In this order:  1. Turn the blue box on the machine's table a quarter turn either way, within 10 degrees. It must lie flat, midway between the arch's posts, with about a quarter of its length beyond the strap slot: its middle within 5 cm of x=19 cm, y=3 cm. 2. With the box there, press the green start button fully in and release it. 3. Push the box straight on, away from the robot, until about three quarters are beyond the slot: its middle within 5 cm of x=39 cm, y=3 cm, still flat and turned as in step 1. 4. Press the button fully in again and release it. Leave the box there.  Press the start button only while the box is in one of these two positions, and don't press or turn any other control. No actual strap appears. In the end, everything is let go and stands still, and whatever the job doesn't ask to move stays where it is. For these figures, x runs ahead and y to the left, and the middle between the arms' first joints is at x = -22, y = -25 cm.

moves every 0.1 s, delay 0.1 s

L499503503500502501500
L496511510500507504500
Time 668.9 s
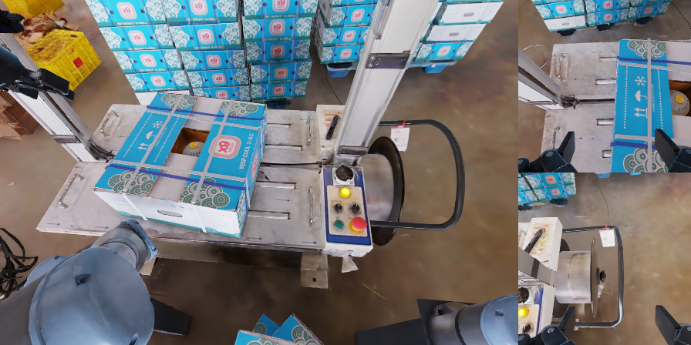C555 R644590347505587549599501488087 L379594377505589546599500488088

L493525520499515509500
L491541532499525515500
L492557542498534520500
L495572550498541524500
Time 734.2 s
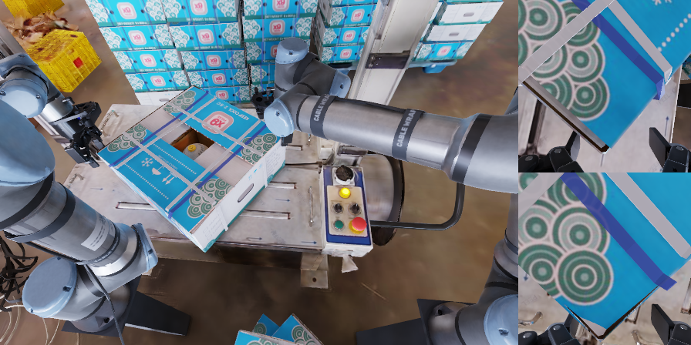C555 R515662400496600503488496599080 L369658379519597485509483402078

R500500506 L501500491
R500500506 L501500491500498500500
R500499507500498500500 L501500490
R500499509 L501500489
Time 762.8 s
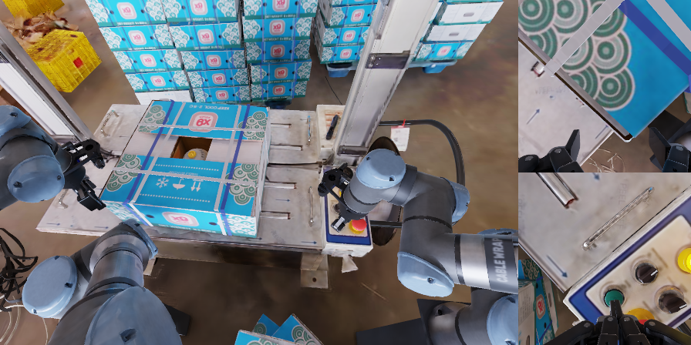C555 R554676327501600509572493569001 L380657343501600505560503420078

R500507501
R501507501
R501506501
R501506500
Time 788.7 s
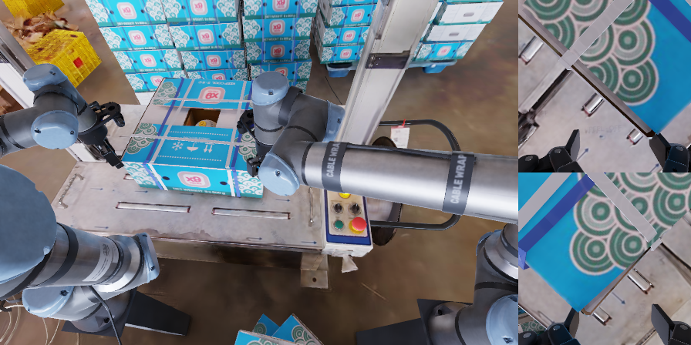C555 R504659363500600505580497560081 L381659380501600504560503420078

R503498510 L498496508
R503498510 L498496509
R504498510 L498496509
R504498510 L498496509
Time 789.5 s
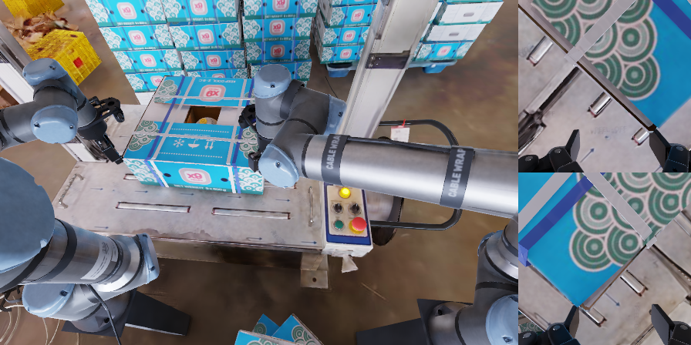C555 R505657366500600505580497560081 L380658383501600505561503421078

R501492496 L500490495
R499489492 L500487492
R498485488 L500485488
R496483485 L501483487
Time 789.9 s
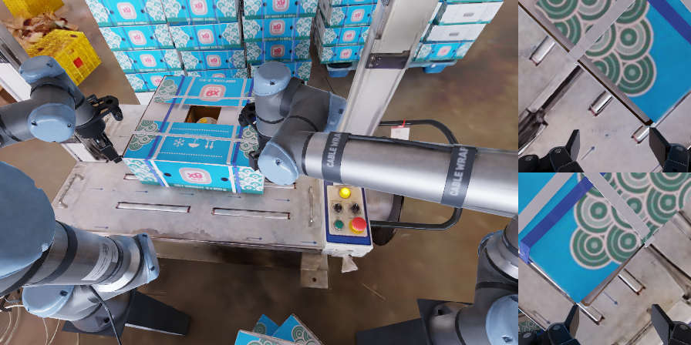C555 R505656367501600505579496561081 L380656383500600505561504421078

R497485486 L501484487
R497489489 L501488491
R498493493 L501493494
R499496496 L500496497
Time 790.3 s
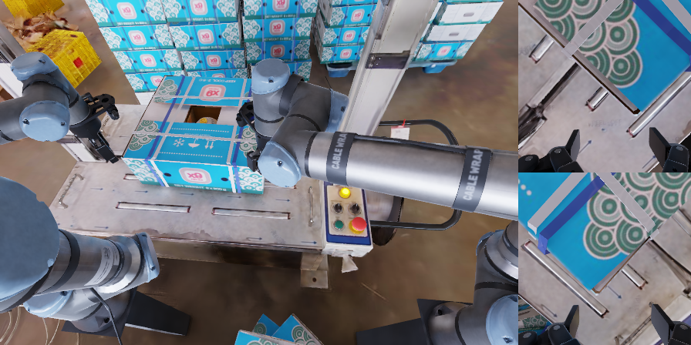C555 R504652363501600505579496561081 L380652379500600505561504421078

R500498498 L500498498
hold
hold
hold
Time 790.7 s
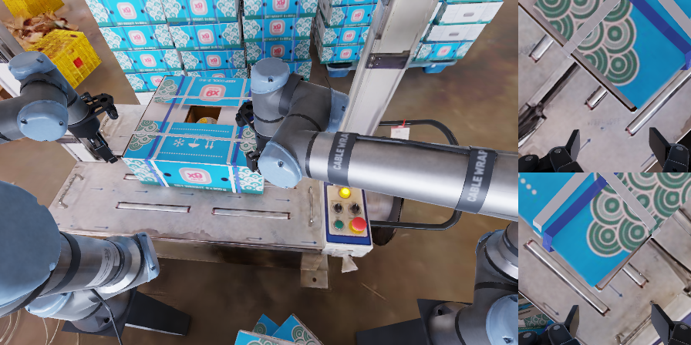C555 R504651362501600505579496561081 L380651379500600505561504421078

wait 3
R503502497
R513504489
R528507478501498500500
R546511464502497500500
R564517452502496500500
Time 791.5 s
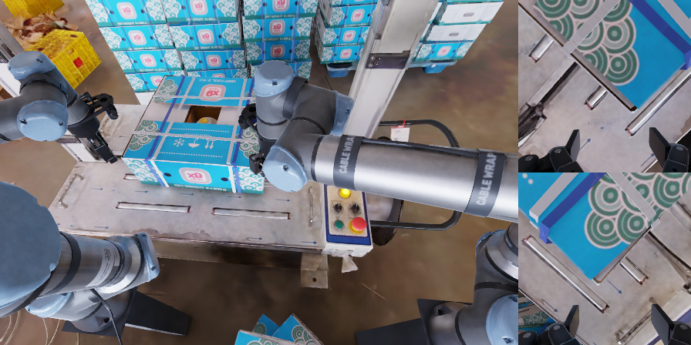C555 R507652360501600505579496561081 L380651379500600505561504421078

R580525442502495500500
R592532436502494500500
R599539435502494500500
R601544437502494500500
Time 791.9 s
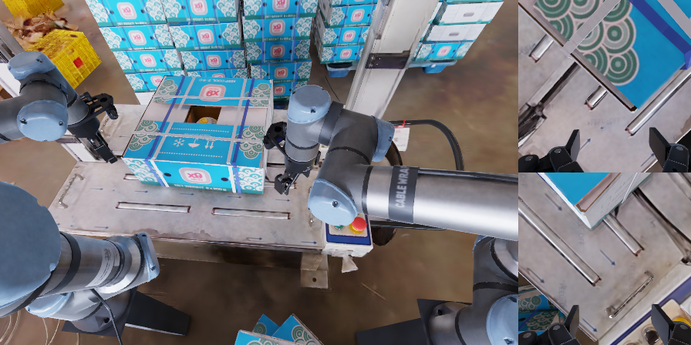C555 R524657346501600507576495564081 L380651379500600505561504421078

R595545443502494500500
R583542453502495500500
R563533465502496500500
R542523478
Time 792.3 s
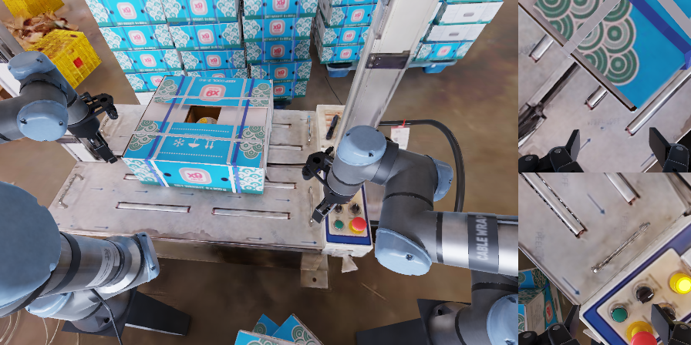C555 R544666333501600508574494567081 L380651379500600505561504421078

R524514487
R512507494
R505503497
R502501499
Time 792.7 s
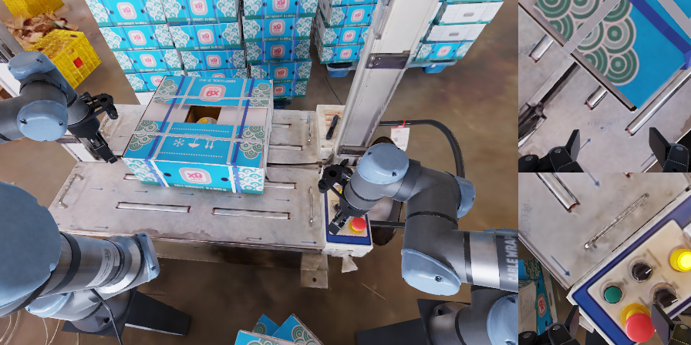C555 R554671327501600509572493569081 L380651379500600505561504421078

hold
hold
hold
R500504500500500500460
R500508500500500500460
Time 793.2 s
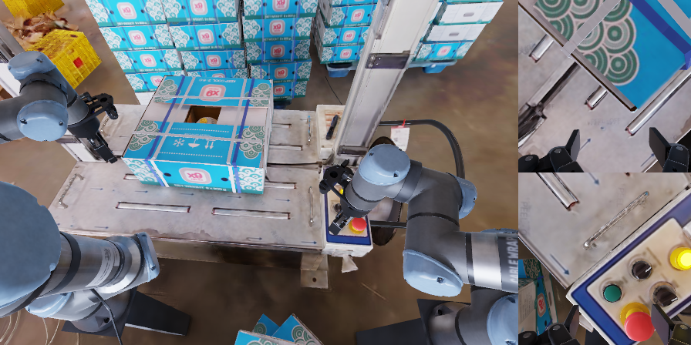C555 R554672327501600510572493569081 L380651379500600505561504421078

R500511501500500500460
R500513501
R500513501499500500460
R500512501499500500460
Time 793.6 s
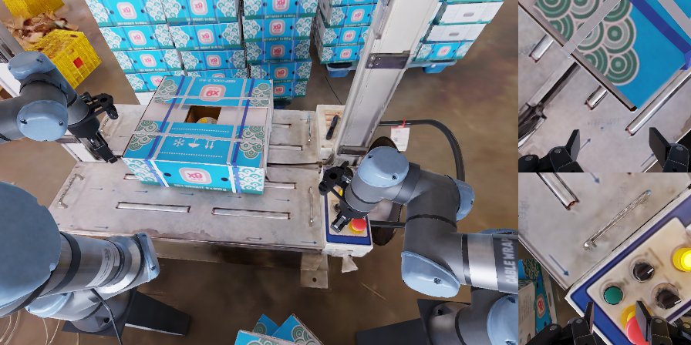C555 R554674327501600510572493569045 L380651379500600505561504421078

R500511501499500500460
R500510501500500500460
R500510501500500500474
R500509501500500500488
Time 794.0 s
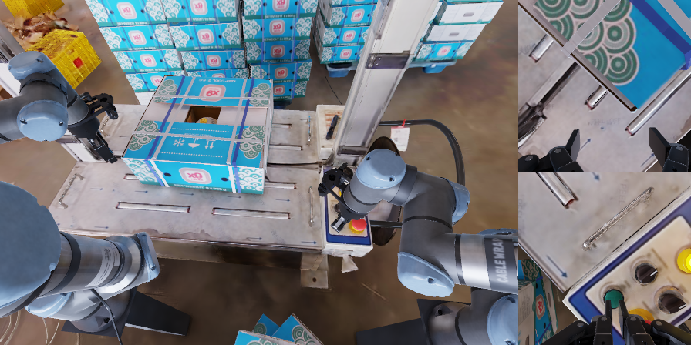C555 R554676327501600509572493569011 L380651379500600505561504421078

R500508501
R501507501
R501507500
R501506500
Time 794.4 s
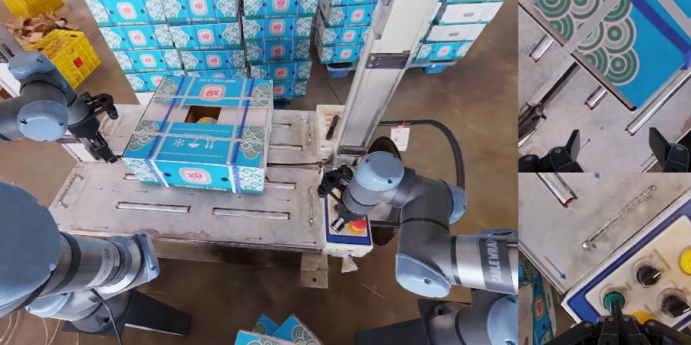C555 R554678327500600509572493569000 L380651379500600505561504421078

R500506500
R500505500
R500505500
R500505500
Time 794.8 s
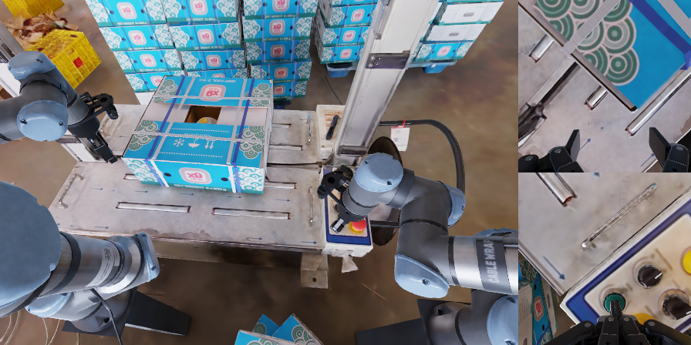C555 R554679327500600509572493569000 L380651379500600505561504421078

R500505501
R500504501
R501504501
R501504500
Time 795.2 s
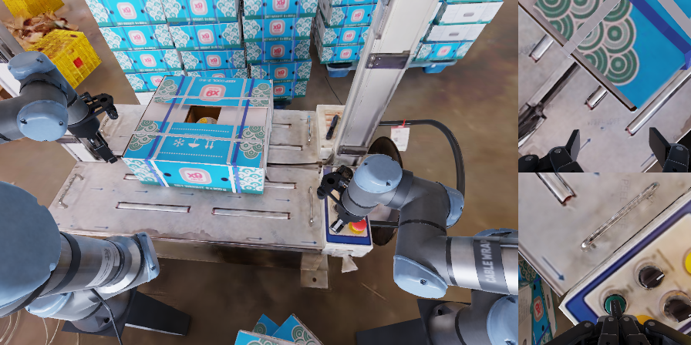C555 R554680327500600509572493569000 L380651379500600505561504421078

R501504500
R501504500
R500505500
R500504500
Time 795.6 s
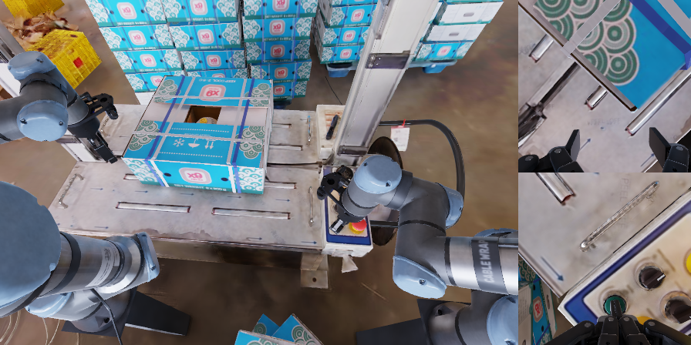C555 R554681327500600509572493569000 L380651379500600505561504421078

R500503500
R500502500
R501502500
R501502500
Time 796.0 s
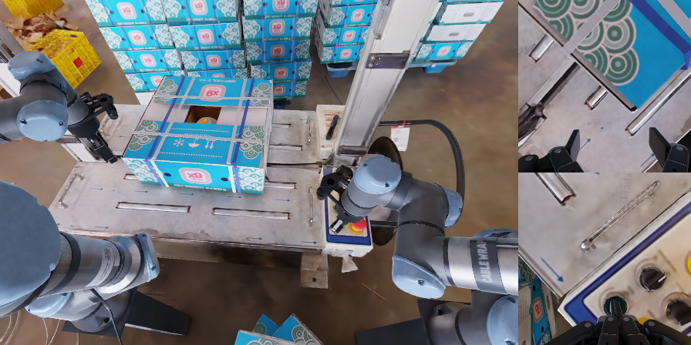C555 R554681328500600510572493569000 L380651379500600505561504421078

R501502500
R501502500
R501502500
R501502500
R501502500
R501502500
R501502500
R502502500
R502502499
R502503500
R502503500
R502503500
R502503500
R502503500
R502503500
R502503500
R502503499
R502503499
R502503499
R502503499
R502503499
R502503499
R502503499
R502503499
R502497499 L499497499500500500510
R502491498 L498494498500500500510
R502489498 L498492498500500500510
R499484499 L497489497500500500510
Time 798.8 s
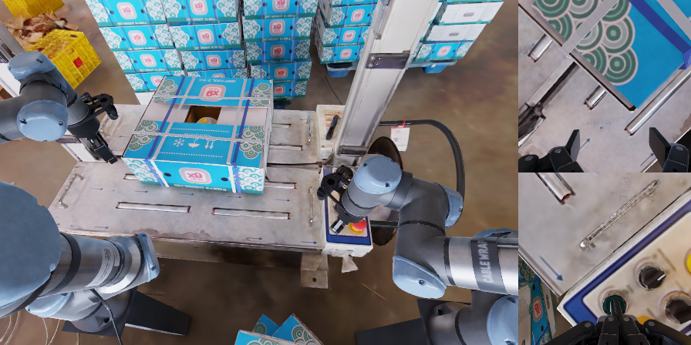C555 R555681327501600509572493569000 L380651378501600505561504421082

R499481498 L496487497
R499482499 L496488497
R499480498500501500540 L496487497
R499479498500501500540 L496485497
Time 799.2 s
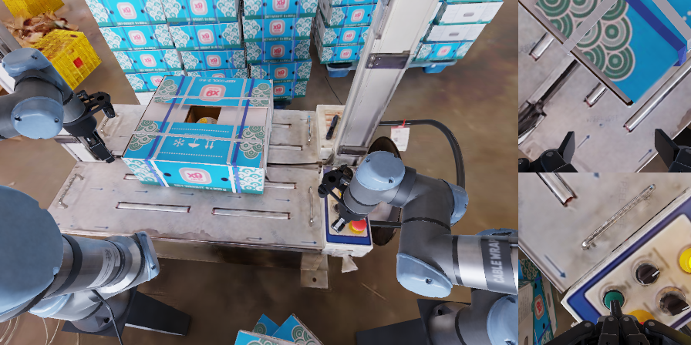C555 R555677327501600509572493569000 L379649377501600505561503421088

R499477498500501500540 L495484496
R499476498500500500540 L495483496
R499475498500500500540 L495482495
R499475498500500500540 L495482495
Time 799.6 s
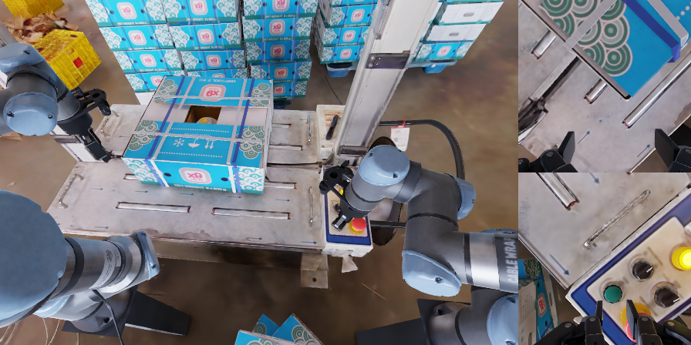C555 R555672327501600509572493569035 L378645376501600505561503421088

R500481498500500500540 L496486497
R500486499500500500540 L497490498
R500492499500500500533 L498493499
R500496500500500500518 L498496500
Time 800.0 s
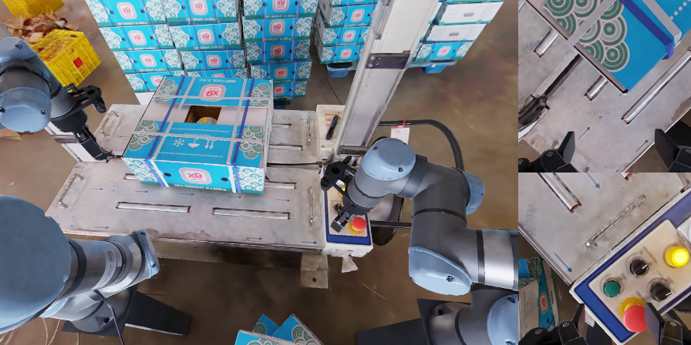C555 R554667326501600509572493569069 L378642375501600505561503421088

R499498500500500500508 L499497500
R499499500500500500507 L499498501
L499498501
L499498501
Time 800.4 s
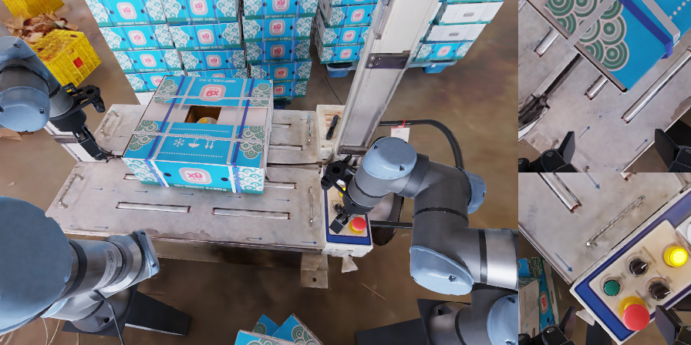C555 R554666326501600509572493569087 L377642375501600505561503421088

L499498501
L499498501
L499498501
hold
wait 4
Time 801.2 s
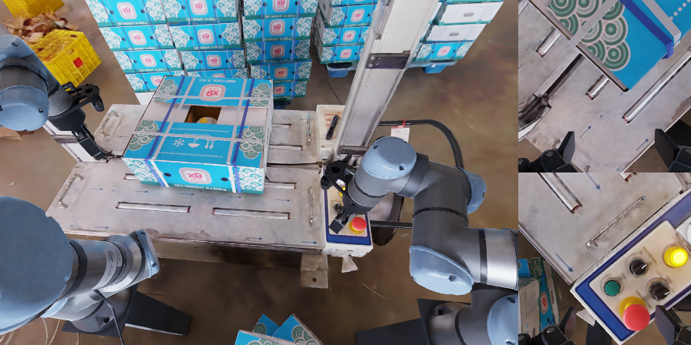C555 R554666326501600509572493569087 L377641375500600505561504421088

hold
hold
hold
hold
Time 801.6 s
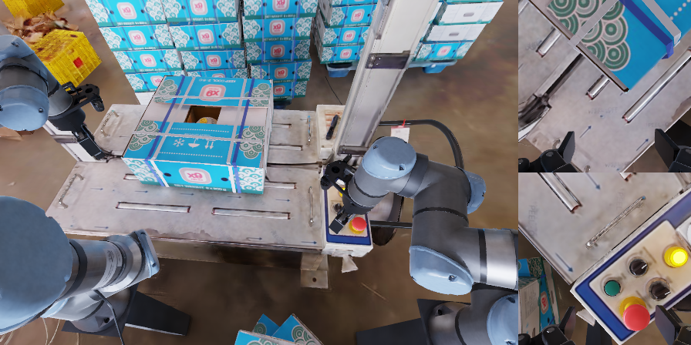C555 R554666326501600509572493569087 L377641375500600505561504421088

hold
hold
hold
hold
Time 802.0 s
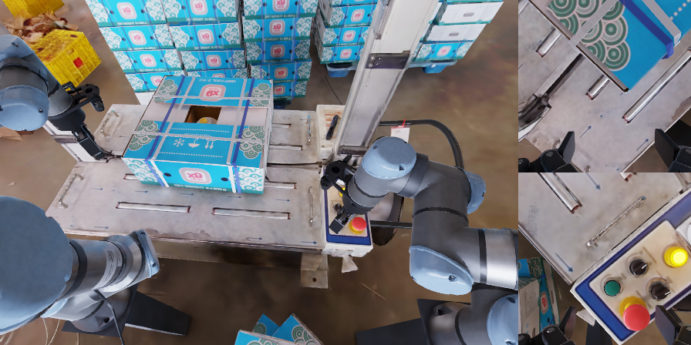C555 R554666326501600509572493569087 L377641375500600505561504421088

hold
hold
hold
hold
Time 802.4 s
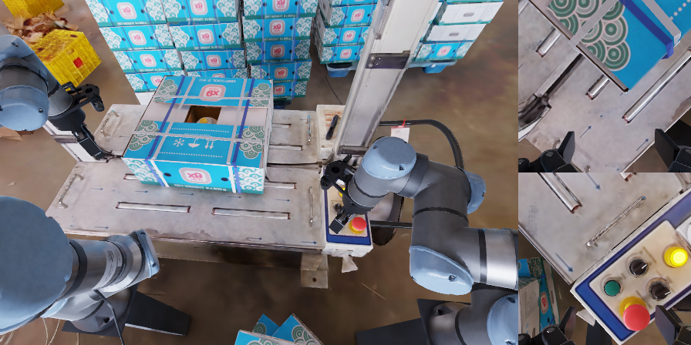C555 R554666326501600509572493569087 L377641375500600505561504421088

done
